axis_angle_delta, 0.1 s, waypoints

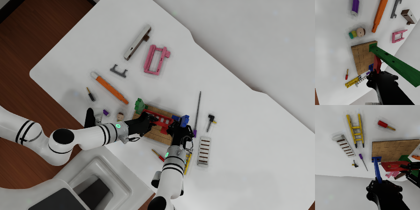R 403 -56 124, 64 29 -71, -39 92 3, 12. L 338 18 98, 61 -35 -71, 79 34 50, 14. Camera 319 -14 843, 9 9 -99, 68 -73 0

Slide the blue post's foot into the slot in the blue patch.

right position: -0.1 0.4 0.0; rotation: -0.06 0.59 0.81 0.1; gripper: 0.0
left position: 0.0 0.0 0.0; rotation: 0.29 0.71 -0.64 0.8; gripper: 0.0
